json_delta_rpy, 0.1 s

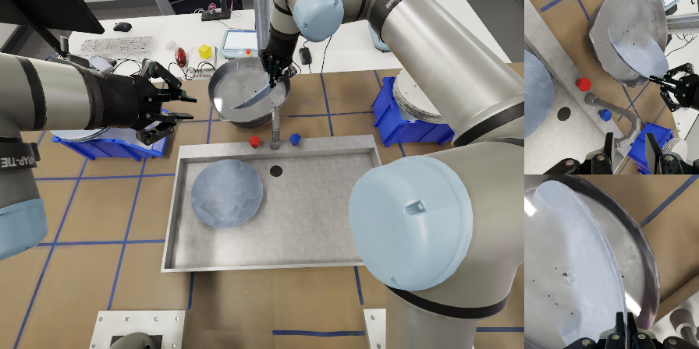R 755 -26 208, 0 19 -98, -70 -70 -14, 5. L 514 147 380, 53 -47 -71, 61 -38 70, 31. Camera 227 -10 687, 41 4 -91, -2 -100 -6

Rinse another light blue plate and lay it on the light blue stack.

{"right": {"rotation": {"roll": 0.2, "pitch": 0.1, "yaw": 0.0}, "grip": 0.00}}
